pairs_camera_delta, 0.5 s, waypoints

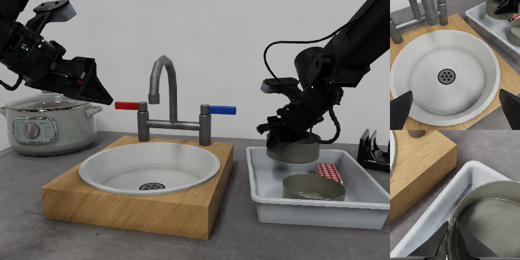R 167 32 704, -34 56 76, 87 -12 49, 8. L -169 -55 526, 53 42 74, 74 20 -64, 87. Camera 311, 0 -97 -26

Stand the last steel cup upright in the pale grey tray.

R: position x=-3 y=+51 z=+24 rotation rx=+0.4 ry=+0.0 rz=-0.1 grip=-8 | L: position x=+0 y=+0 z=+0 grip=+1
